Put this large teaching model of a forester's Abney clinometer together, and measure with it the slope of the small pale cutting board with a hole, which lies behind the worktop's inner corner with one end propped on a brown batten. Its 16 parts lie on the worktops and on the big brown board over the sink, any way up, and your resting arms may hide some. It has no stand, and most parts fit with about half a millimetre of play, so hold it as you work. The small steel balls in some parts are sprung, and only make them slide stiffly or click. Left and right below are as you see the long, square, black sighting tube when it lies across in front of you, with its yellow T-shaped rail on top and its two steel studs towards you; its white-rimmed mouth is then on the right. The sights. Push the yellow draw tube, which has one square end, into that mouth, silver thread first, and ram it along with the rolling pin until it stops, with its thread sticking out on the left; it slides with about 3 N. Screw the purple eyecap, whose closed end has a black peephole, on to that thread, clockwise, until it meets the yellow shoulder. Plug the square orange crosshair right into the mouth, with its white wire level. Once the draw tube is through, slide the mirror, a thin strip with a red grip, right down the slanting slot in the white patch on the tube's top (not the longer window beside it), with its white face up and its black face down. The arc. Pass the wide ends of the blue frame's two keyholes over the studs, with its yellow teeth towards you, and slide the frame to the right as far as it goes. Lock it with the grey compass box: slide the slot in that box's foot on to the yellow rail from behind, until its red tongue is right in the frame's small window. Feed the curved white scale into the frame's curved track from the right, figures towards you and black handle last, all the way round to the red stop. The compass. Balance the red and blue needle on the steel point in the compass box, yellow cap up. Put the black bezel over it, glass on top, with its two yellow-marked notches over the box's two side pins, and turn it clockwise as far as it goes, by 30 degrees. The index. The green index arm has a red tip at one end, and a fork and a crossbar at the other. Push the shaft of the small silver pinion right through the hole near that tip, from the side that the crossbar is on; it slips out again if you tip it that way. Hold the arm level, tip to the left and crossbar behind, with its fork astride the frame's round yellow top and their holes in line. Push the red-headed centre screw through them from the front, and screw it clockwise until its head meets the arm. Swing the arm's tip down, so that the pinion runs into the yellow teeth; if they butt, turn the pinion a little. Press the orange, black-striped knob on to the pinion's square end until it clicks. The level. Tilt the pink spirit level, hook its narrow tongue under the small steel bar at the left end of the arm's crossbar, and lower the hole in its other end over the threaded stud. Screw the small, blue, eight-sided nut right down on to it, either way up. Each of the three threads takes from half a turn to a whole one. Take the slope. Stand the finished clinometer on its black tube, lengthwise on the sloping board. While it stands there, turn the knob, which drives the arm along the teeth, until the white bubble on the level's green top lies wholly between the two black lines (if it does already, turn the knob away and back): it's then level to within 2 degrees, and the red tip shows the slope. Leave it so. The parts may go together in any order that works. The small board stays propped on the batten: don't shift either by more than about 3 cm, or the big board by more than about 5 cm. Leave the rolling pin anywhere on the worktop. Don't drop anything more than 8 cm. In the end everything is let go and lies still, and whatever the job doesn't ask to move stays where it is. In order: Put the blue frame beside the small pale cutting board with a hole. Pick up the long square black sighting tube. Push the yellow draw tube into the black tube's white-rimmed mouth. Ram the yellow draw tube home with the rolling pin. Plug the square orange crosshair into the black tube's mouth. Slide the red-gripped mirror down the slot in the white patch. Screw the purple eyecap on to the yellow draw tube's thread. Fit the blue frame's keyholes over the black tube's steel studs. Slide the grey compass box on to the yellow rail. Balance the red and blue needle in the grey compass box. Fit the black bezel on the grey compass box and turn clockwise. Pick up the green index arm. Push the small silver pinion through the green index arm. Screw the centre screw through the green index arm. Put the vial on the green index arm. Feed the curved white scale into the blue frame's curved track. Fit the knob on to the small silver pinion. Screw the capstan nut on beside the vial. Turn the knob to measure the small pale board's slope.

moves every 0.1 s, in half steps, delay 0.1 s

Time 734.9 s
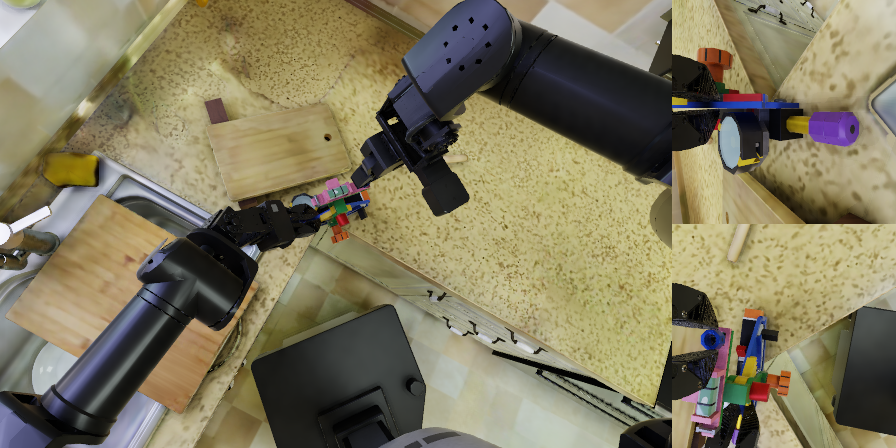C576 R536659303494600497413493452020e591560264 L515682289565571526462500593006e441606198

R504502498496534499500e528496502 L498506496
R504502498497536498500e530496502 L498506496
R502502497497536498500 L498506496
R502500497497534498500 L498506496
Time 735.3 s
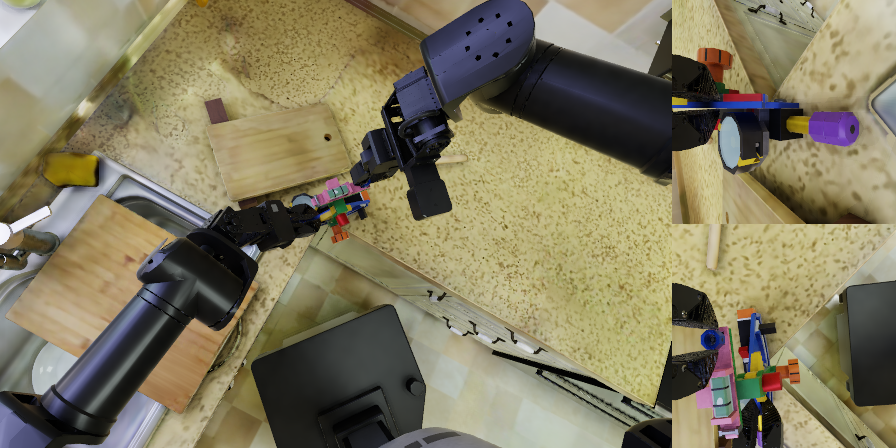C576 R536660303494600496403493476020e595558264 L515682289565571526462500593006e441606198

R502500497498534499500 L498506496
R504500498498534499500 L498506496
R502500497496534499500 L498506496
R502500497496534499500 L498506496
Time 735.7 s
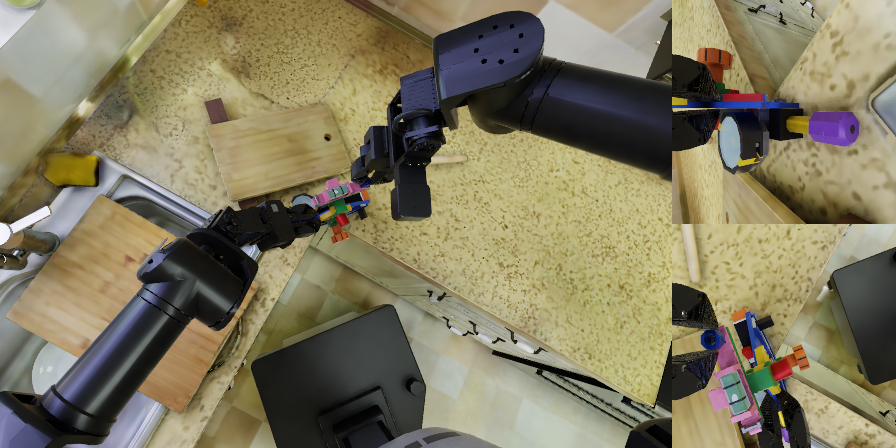C576 R536660303494600496400494502020e598555264 L515682289565571526462500593006e441606198

R502500497498536499500 L498506496
R502500497498536499500 L498506496
R502500497497536498500 L498506496
R502500497497536498500 L498506496
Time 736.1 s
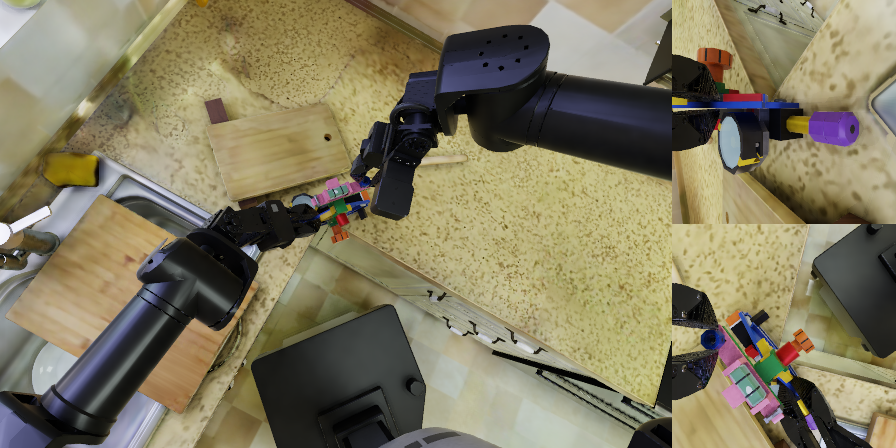C576 R536660303493600496404495529020e599552263 L515682289565571526462500593006e441606198

R502500497497536498500e508494498 L498506496
R502500497497536498500e508496498 L498506496
R502500497497538498500 L498506496
R502502497497538498500 L498506496
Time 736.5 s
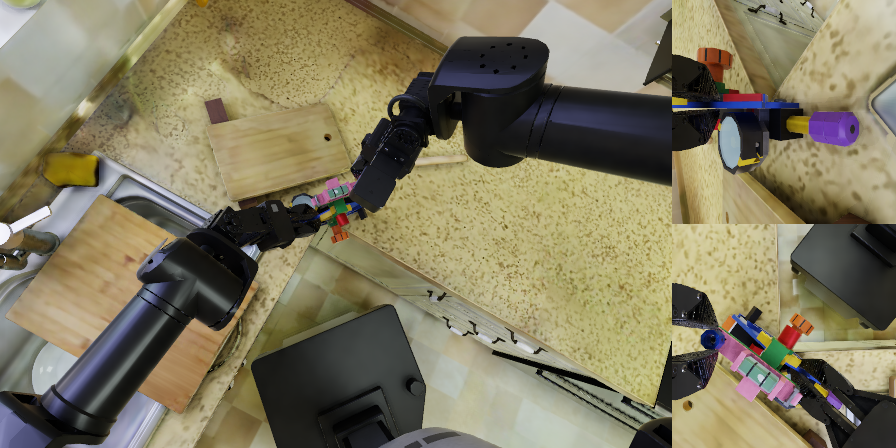C576 R536660303494600496416497554020e600551262 L515682289565571526462500593006e441606198

R501500498498538499500 L498506496
R501500498498538499500 L498506496
R501498498497538498500 L498506496
R499498497497540498500 L498506496
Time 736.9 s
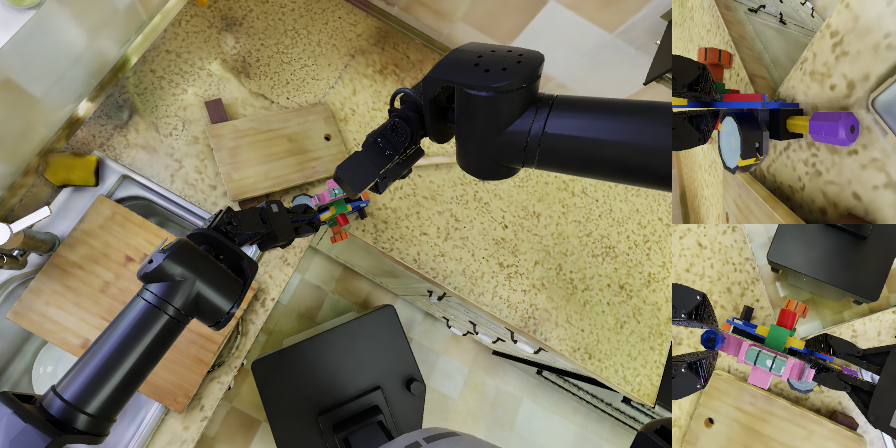C576 R536660303494600496438499578020e598549261 L515682289565571526462500593006e441606198

R498500499498540499500 L498506496
R498500499498538499500 L498506496
R500500500497538498500 L498506496
R500500500497540498500 L498506496
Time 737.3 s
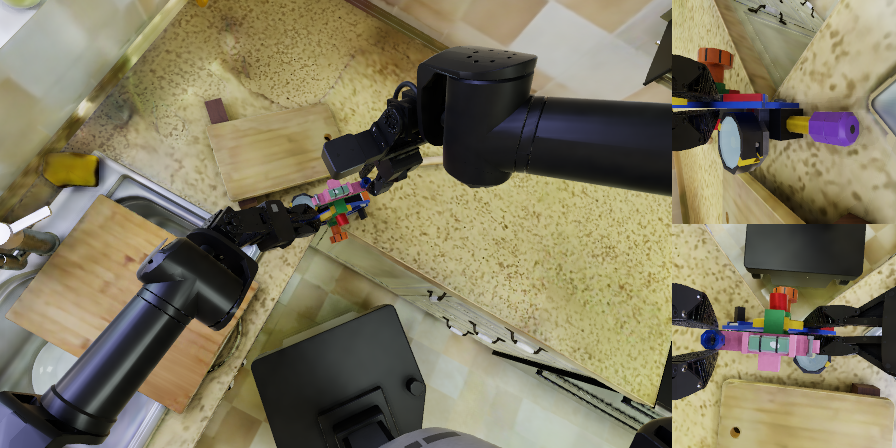C576 R536660303494600496460501592020e596549261 L515682289565571526462500593006e441606198

R498502499497540498500e495518507 L498506496
R498502499497538498500e496520509 L498506496
R497502498497540501500 L498506496
R498502499497540501500 L498506496
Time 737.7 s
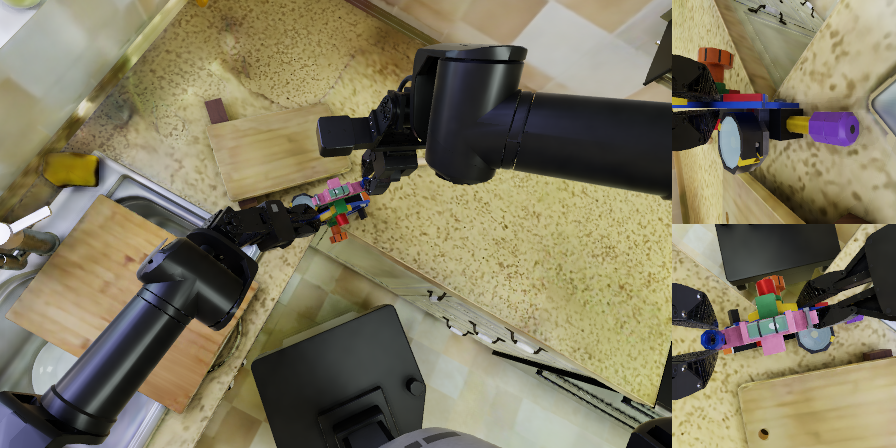C576 R536660303494600496489503599020e594552262 L515682289565571526462500593006e441606198

R497502501496538499500 L498506496
R497502501497540498500 L498506496
R497502501497540498500 L498506496
R497502501497540501500 L498506496
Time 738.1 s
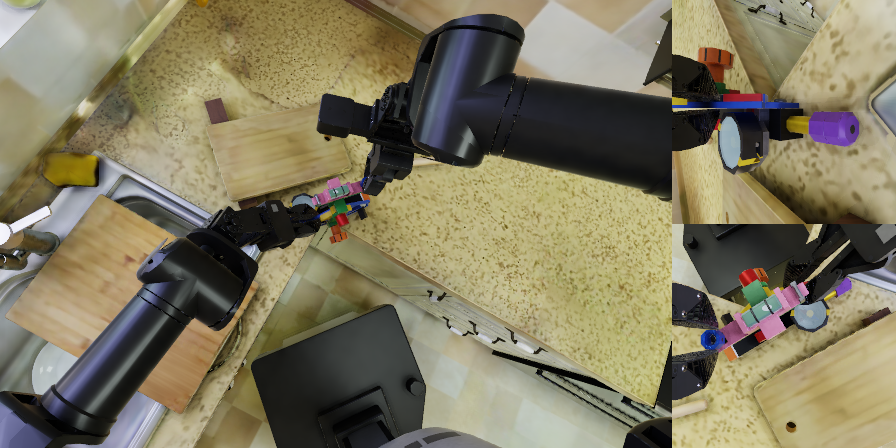C576 R536660303495600496522505597020e591555263 L515682289565571526462500593006e441606198

R497502501497540501500e497528508 L498506496
R498502499496540499500 L498506496
R497502501496540499500 L498506496
R499502502496540499500 L498506496
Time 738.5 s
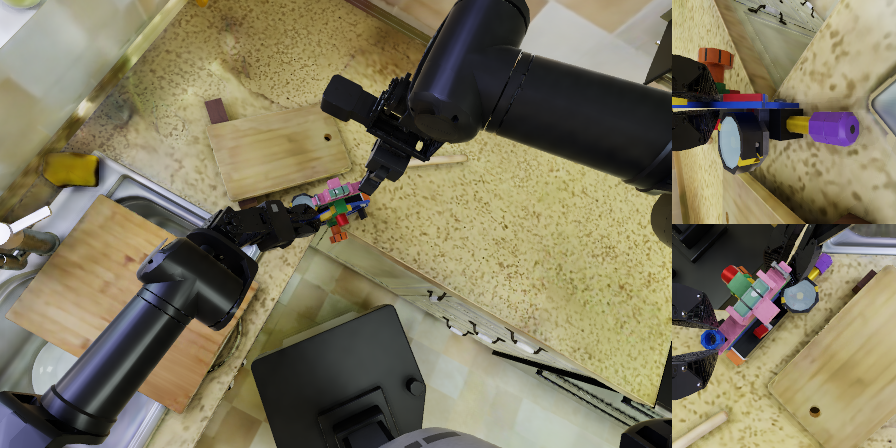C576 R536660303494600496546506589020e590558264 L515682289565571526462500593006e441606198

R499504502497542501500 L498506496
R500504500496544499500 L498506496
R501504498496544499500 L498506496
R502506501497544498500 L498506496
